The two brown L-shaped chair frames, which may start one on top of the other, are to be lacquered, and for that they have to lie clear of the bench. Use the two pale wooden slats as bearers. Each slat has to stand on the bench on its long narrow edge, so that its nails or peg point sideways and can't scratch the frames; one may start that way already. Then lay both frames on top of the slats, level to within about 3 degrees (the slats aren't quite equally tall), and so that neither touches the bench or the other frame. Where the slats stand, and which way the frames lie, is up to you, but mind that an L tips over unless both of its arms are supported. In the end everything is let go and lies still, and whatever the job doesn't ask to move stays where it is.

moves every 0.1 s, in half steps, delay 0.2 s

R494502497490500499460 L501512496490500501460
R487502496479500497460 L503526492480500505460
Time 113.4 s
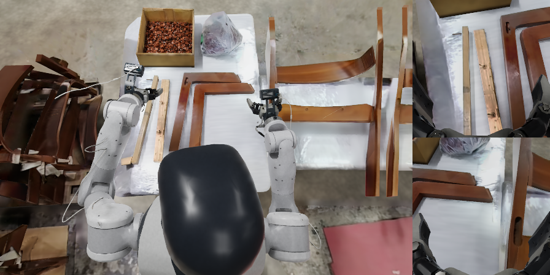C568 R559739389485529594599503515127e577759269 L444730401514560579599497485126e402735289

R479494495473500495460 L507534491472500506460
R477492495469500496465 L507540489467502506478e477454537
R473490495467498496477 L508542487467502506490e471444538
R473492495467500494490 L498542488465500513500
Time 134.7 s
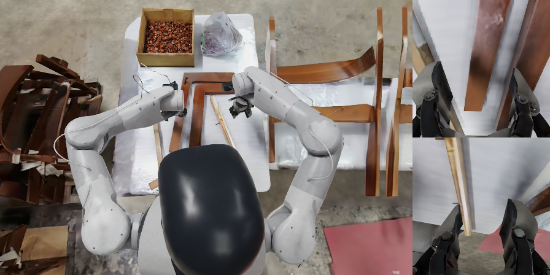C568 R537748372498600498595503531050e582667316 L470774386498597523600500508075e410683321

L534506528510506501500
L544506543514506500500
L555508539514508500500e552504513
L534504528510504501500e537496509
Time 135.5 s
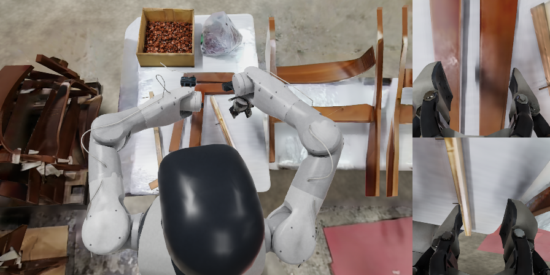C568 R537748372498600498595503531050e582667316 L487775400501592540600499499075e425687325

L514504514504502501500
L510502513504502501500
L509504511504502501500
L509504511504502499500
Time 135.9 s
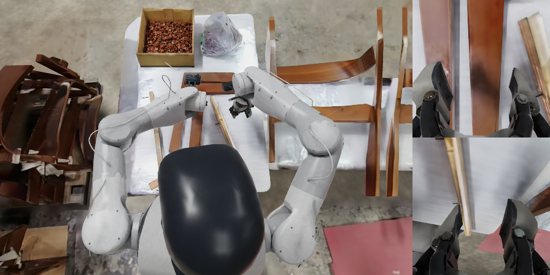C568 R537748372498600498595503531050e582667316 L492775404502590543600500497075e429688326

L509504511504502499500
L508502513504500501500e516490502
L505500509e514486502
L497496508
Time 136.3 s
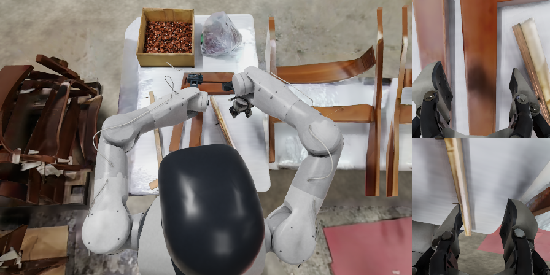C568 R537748372498600498595503531050e582667316 L494776406502589545600499496075e432689326

L495496507
L497498504
L497498504
hold
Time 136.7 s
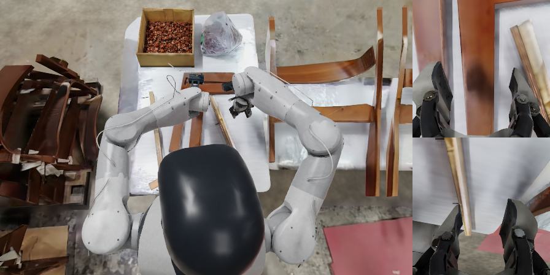C568 R537748372498600498595503531050e582667316 L494776406502589546600500496075e433688326

hold
hold
hold
L500524500
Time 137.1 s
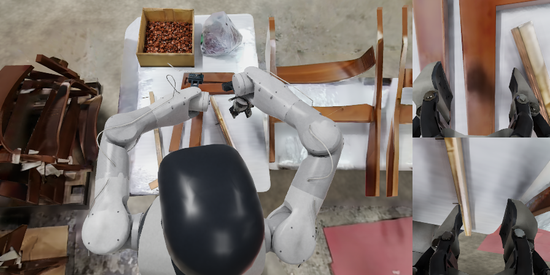C568 R537748372498600498595503531050e582667316 L494776407502589546600500496075e434688326

L500548500
L497572494
L497578494
L497564494
L497542494
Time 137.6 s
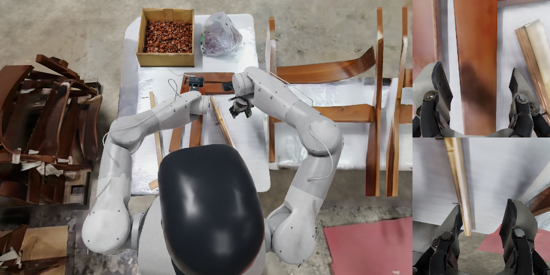C568 R537748372498600498595503531050e582667316 L494787407502588547600500496075e436694326

L498526498
L498514498500500500460
L498508498500500500460
L500504498500500500460
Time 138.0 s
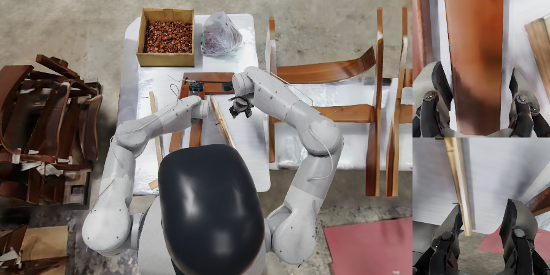C568 R537748372498600498595503531050e582667316 L494792407502588547600500496069e438698325

L501506496500500500460
L499506496500500500460
L499504496498500500460
L501478496
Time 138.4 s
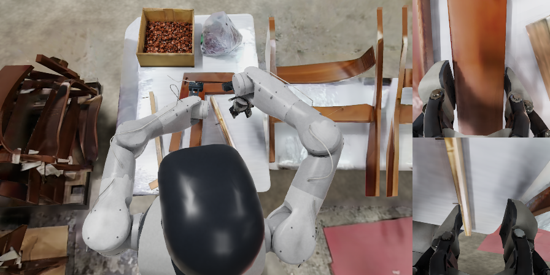C568 R537748372498600498595503531050e582667316 L494792407502588547600500496059e438698325

L499450496
L502418504
L504396514
L506426513
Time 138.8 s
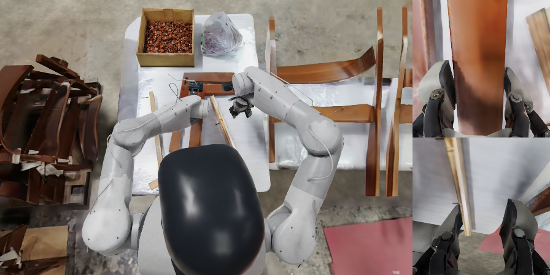C568 R537748372498600498595503531050e582667316 L493789405501590544600501496059e436695325

L507464511
L503490506
L503490506
L503490506
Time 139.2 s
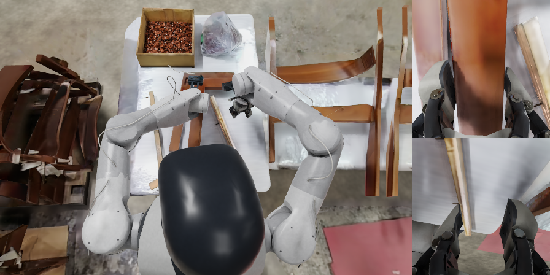C568 R537748372498600498595503531050e582667316 L494778406501589546600501496059e434689326

L503490506
L503490506
L501492504
L501494504
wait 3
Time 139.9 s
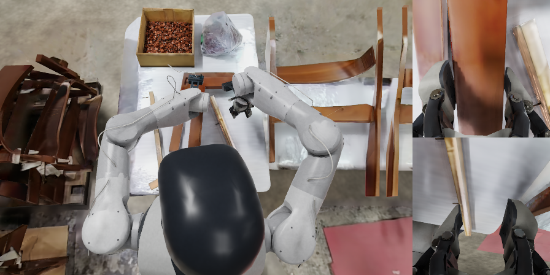C568 R537748372498600498595503531050e582667316 L494777407501589546600500496059e432688326

hold
L496498482502510500490
L493496463502520500490
L492498439498530500490
L491498427498536500490
L488496423500538500490
L490496425500538500490
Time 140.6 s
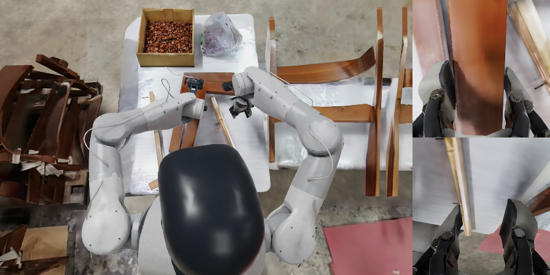C568 R537748372498600498595503531050e582667316 L493776396511588545597500477059e422684325

L494498424498538500490
L498498424498536500490
L502498423498536500490
L508498422500536500490
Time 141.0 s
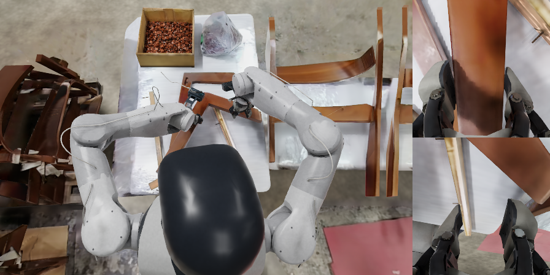C568 R537748372498600498595503531050e582667316 L492775383522588542589499455059e411680322

L514498424500536502490e470496486
L518498423498538500490e474500487
L527498424496536499490
L527498426498534500490
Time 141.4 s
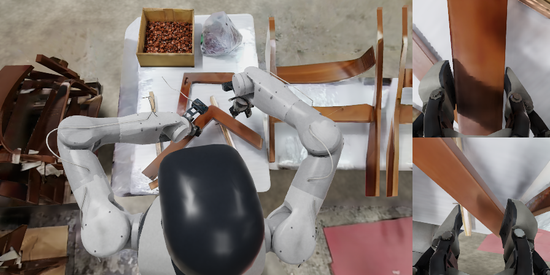C568 R537748372498600498595503531050e582667316 L496773366533588534571500430059e405676319

L516500452498522500490
L516506452498522500490
L521508441500530502490
L516510450498522500490
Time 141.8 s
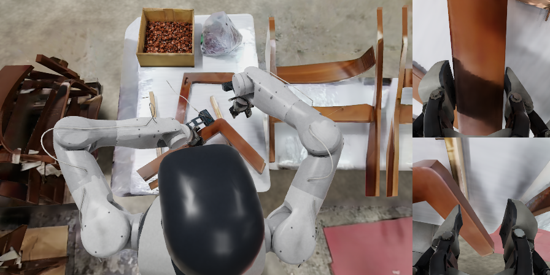C568 R537748372498600498595503531050e582667316 L500772356539588527558500419059e404675318

L508534469498512500490e502526504
L504558481498508500490e507542507
L503552477494504501490
L500530486
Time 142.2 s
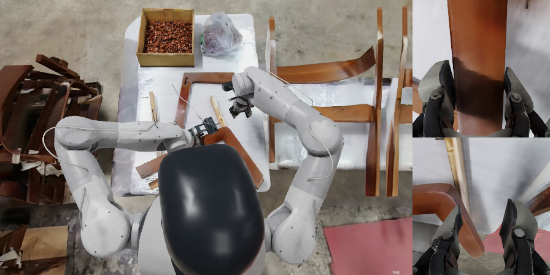C568 R537748372498600498595503531050e582667316 L503778348542588522546500411059e404677318

L499516494
L497514494
L497510494498500500514
L499508494498500500514
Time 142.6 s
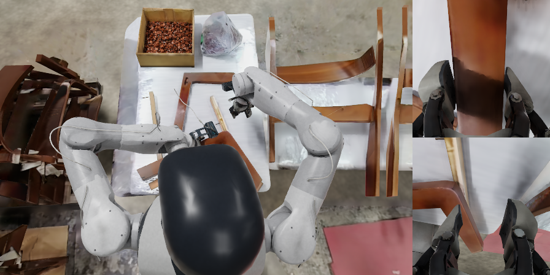C568 R537748372498600498595503531050e582667316 L503781347542588521546500411059e405680319

L499506492498500500512
L497508490
L497478490
L497448492
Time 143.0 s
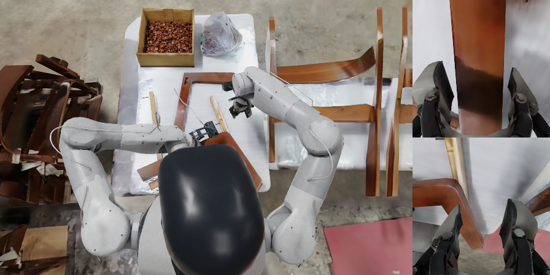C568 R537748372498600498595503531050e582667316 L504781347543588522546500411072e405680319

L495420521504494498514
L487414542505486495514
L479450559505480493509e472502483
L478488567505478493500e481524490
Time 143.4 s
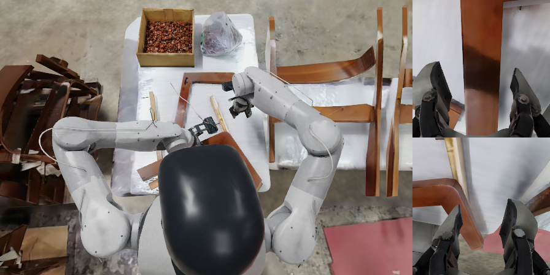C568 R537748372498600498595503531050e582667316 L502767351543587524550499414084e402676317

L474512564501474494500
L476512566503474494500
L476512568505476493500
L476514566505476493500
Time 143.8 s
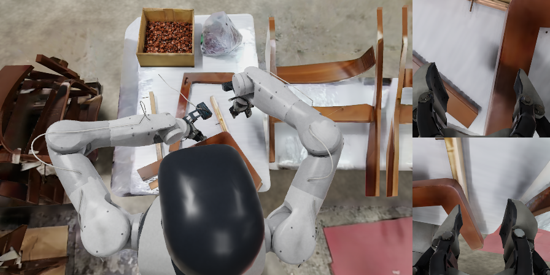C568 R537748372498600498595503531050e582667316 L498765366542584535564500423086e399678315

L476514566505476493500
L476514566505476493500
L476514564505476495500e504536501
L476516564505476495500e506538503
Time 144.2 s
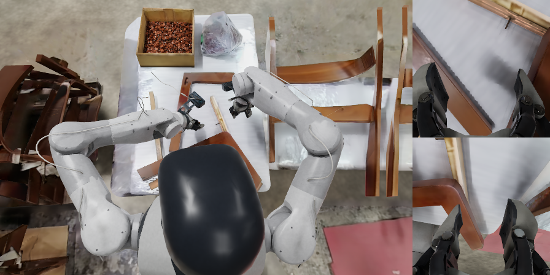C568 R537748372498600498595503531050e582667316 L494766379540580545575500434086e399681316

L478516563505474493500
L476514566505474495500
L476514564506476497500
L476514566508476497500
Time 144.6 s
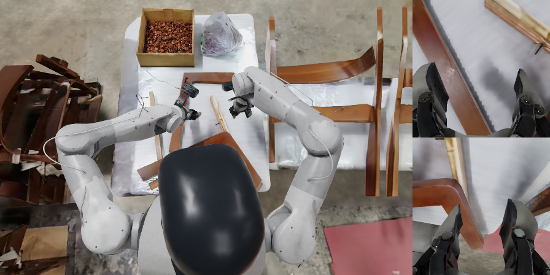C568 R537748372498600498595503531050e582667316 L489768396533575557587499450086e402688317

L476516564507476495500
L476516564505476495500
L476516566506476497500
L478514561506478499500e531538508
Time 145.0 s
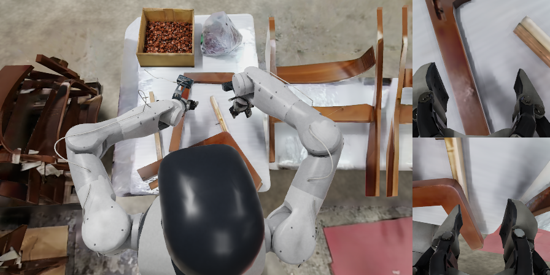C568 R537748372498600498595503531050e582667316 L484769411525571566594499466086e406693319

L484514536504486499500e520530501
L487514526502488498500
L489512528502488498500
L490510530502488500500
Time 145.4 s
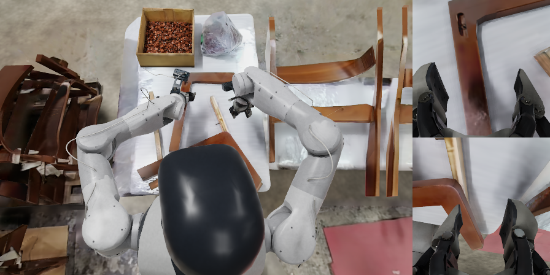C568 R537748372498600498595503531050e582667316 L480771421517567572597500477086e412698320

L489510524502490500500
L492508517502492500500
L492508513502494500500
L495508511500494500500
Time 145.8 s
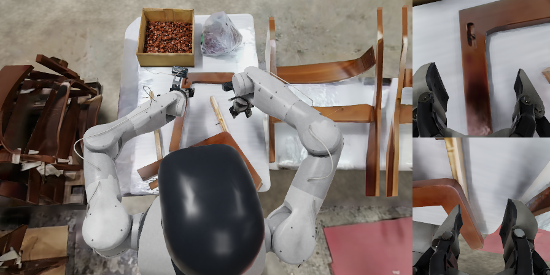C568 R537748372498600498595503531050e582667316 L478771427513566574599499484086e416699321

L493510511500494500500
L495508511500494500500
L493508509
L497506504
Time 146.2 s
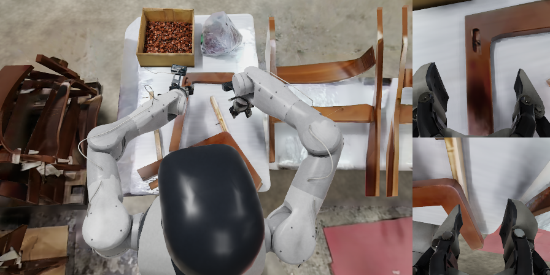C568 R537748372498600498595503531050e582667316 L477771430510565576599500488086e418700322

L498508500
L501506496
L501506496
L501506496
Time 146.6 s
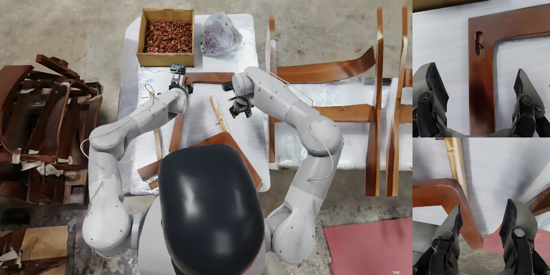C568 R537748372498600498595503531050e582667316 L476771431509564576599500488086e419701322

L499506496
L499506496
L500504498
hold
hold
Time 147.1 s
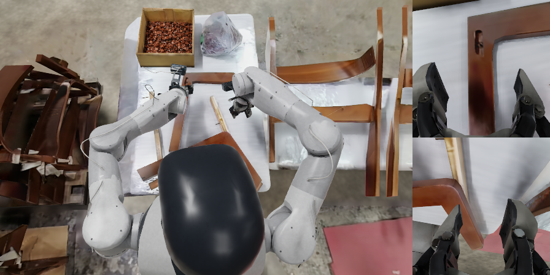C568 R537748372498600498595503531050e582667316 L477772431509565576599499488086e419701322

hold
L500526498
L500550498
L500568498
L498574500
L496560499
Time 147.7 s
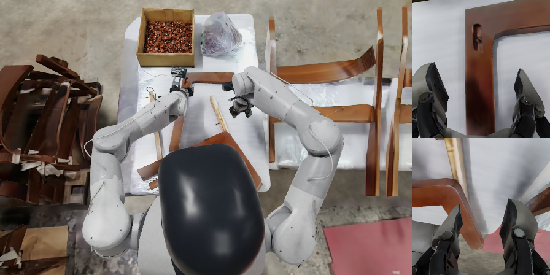C568 R537748372498600498595503531050e582667316 L477778431510565575599499488086e421704321

L496538499
L496520502
L498510502502500500460
L498504500502500500460
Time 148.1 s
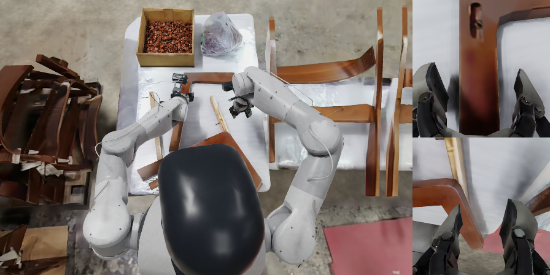C568 R537748372498600498595503531050e582667316 L477789430509565575599499488086e426710320

L500500500502500500460
L500502500500500500460
L502504498500500500460
L502504498500500500460
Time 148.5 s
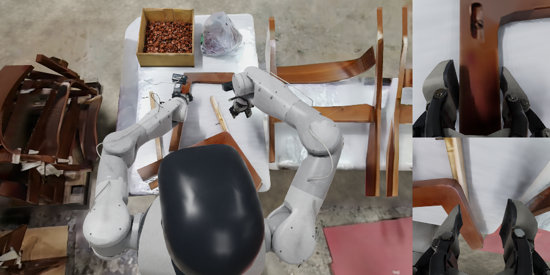C568 R537748372498600498595503531050e582667316 L476789431509564576599499489050e426710320

L502502498500500500460
L500476498
L500448498
L503416506
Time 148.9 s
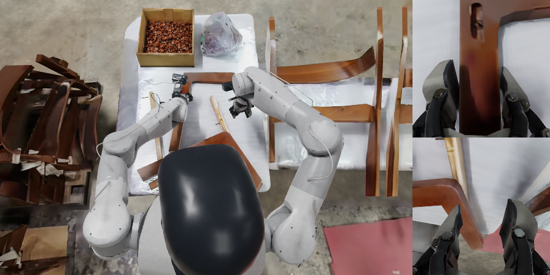C568 R537748372498600498595503531050e582667316 L476789430509565575599499489050e424709320

L506390515
L508420513
L506456513e494496499
L503484508e500506498
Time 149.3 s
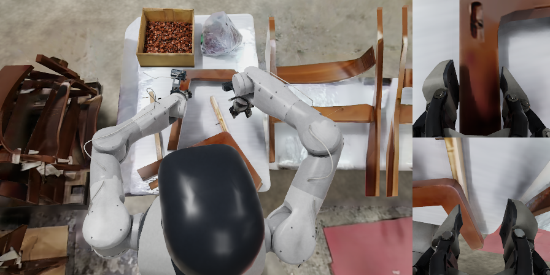C568 R537748372498600498595503531050e582667316 L476778429509566575599500489050e420704321

L503486508
L501484508
L501482510
L501486508
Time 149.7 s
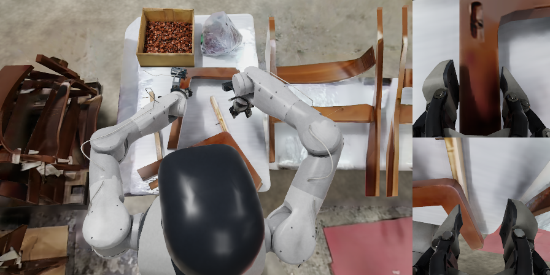C568 R537748372498600498595503531050e582667316 L476776429509566575599499489050e419704321

L501488506
L501494504
L500496502
hold
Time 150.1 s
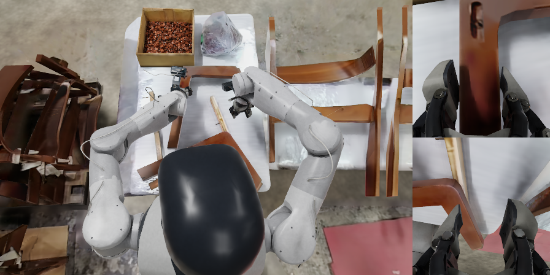C568 R537748372498600498595503531050e582667316 L477774430509565576599499489050e419703321

hold
L501496494500510500490
L504494485500520500490
L505494475498528502490
L506498469498534502490
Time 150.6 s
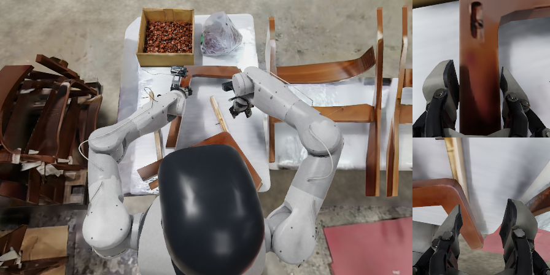C568 R537748372498600498595503531050e582667316 L477773429515564576598499482050e416702320

L506496469498536500490
L502496469498534500490
L502496469498534502490
L504496467498534502490
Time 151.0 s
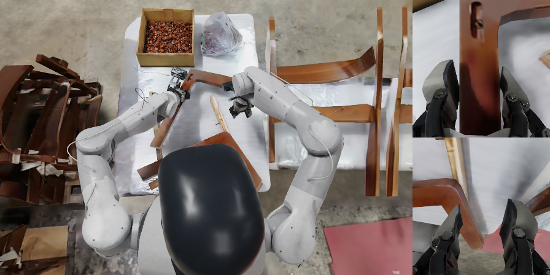C568 R537748372498600498595503531050e582667316 L480771423533564569590499457050e408699318

L504498467498534500490
L502500469498534500490
L502504471498534500490
L499506474500534502490e491506495
